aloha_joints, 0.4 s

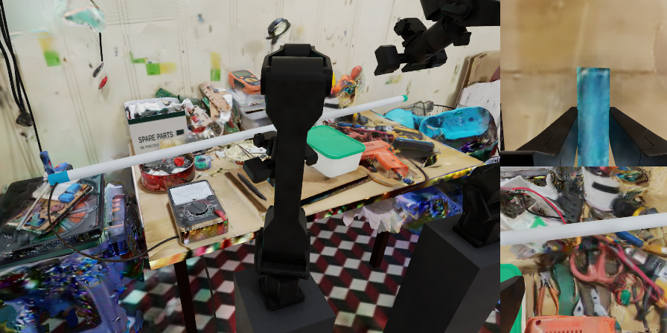R joints 1 70 74 -44 0 -1, 356 -228 277, 77 0 -64, 1 -100 1, 86. L joints -25 90 52 -40 -9 -37, 282 126 38, 26 5 -96, 21 -98 1, 15. Camera -321 391 473, 82 -26 -51, -31 -95 0
[-0.443, 1.562, 0.904, -0.694, -0.160, -0.638, 0.17, 0.011, 1.230, 1.291, -0.763, 0.008, -0.011, 1.00]

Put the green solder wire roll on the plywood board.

[-0.445, 1.470, 0.943, -0.754, -0.213, -0.628, 0.79, 0.011, 1.230, 1.291, -0.763, 0.008, -0.011, 1.00]
